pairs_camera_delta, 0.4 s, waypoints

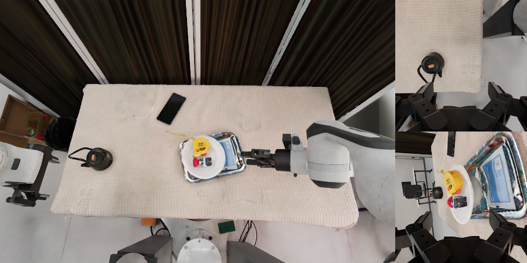R 174 99 776, -88 2 48, 45 41 80, 85. L -399 127 573, 1 37 93, -6 93 -37, 85. Camera 897, 0 -37 -93

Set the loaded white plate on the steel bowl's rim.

done
